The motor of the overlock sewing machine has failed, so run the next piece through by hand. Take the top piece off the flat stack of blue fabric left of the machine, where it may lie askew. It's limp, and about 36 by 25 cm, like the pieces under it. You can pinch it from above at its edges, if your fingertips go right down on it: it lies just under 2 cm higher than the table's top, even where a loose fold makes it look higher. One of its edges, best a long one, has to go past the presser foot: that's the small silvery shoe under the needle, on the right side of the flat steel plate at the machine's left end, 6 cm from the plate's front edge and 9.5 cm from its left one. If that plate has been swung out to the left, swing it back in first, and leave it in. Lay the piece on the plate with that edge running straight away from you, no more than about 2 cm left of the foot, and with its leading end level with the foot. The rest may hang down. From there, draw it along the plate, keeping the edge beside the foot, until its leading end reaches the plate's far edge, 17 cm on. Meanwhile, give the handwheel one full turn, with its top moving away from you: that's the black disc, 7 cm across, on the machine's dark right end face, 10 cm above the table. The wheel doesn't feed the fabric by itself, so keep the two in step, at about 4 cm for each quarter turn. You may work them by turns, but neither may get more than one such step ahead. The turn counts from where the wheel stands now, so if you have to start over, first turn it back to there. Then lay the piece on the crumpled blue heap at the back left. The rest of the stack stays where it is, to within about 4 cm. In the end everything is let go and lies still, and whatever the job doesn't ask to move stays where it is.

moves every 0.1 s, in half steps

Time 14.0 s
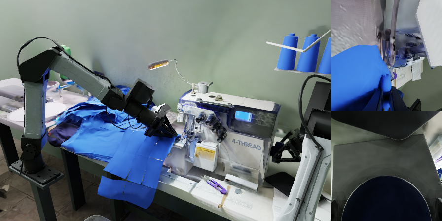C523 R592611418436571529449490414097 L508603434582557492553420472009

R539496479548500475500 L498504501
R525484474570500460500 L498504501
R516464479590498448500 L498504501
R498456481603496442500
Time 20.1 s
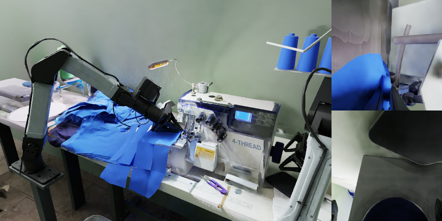C523 R598614418449570550450523417097 L513603444582557496554420474009

R497462479600496445500
R482468480605494445500
R471478476599492452500
R463488473591490459500
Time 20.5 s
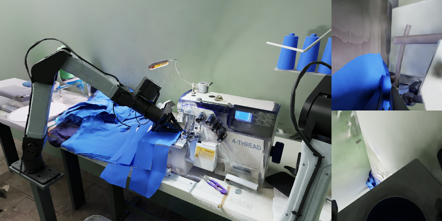C523 R602608419474538589479587456097 L513603444582557496554420474009

R457498474572492474500
R454508478552492488500
R452530488526494508500
R452538497510496515500
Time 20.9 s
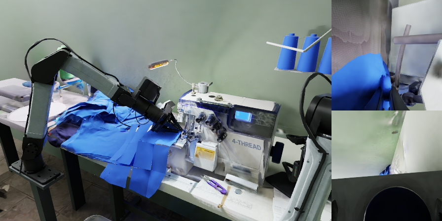C523 R597605417475508597500600492097 L513603444582557496554420474009

R455526504501498515500
R458520509498500514500
R474516506494502512465
R489518501494504510464
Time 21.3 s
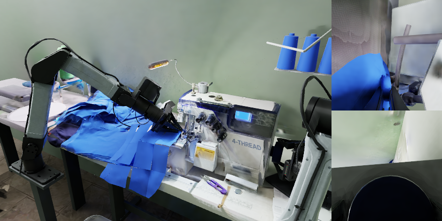C523 R592606419472505596497600494080 L513603444582557496554420474009

R496510497495506507482
R496500495498504505491
R496500495498504505490
R494500496498502505490
R494502496495502507490 L501500502
